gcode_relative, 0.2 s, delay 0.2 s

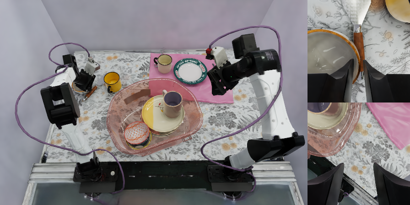R 271 -218 302, 36 38 -85, 70 -71 -3, 50. L 450 400 50, 43 -22 -88, -56 -83 -6, 16. Camera -186 20 958, 51 2 -86, 0 -100 -2

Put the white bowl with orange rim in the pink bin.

T1 G91 G1 X0.0 Y0.0 Z0.0 A0.0 B0.0 C0.0 S50.0
T2 G91 G1 X0.0 Y1.2 Z-1.1 A0.0 B0.0 C0.0 S0.0
